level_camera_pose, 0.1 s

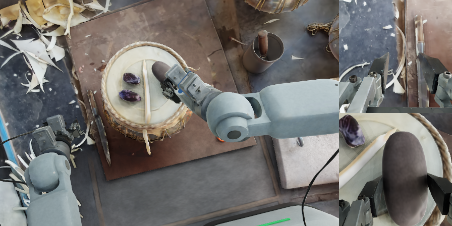R -4 722 224, -43 74 51, 68 -12 73, 54. L -355 889 109, -17 83 53, 95 0 30, 39. Camera 1081, 0 99 16, 100 0 0
R499680306457574551568488573054 L411722277483583553595500530039

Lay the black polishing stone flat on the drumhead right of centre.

R499680307457574552568488573014 L411722277483583553595500530038
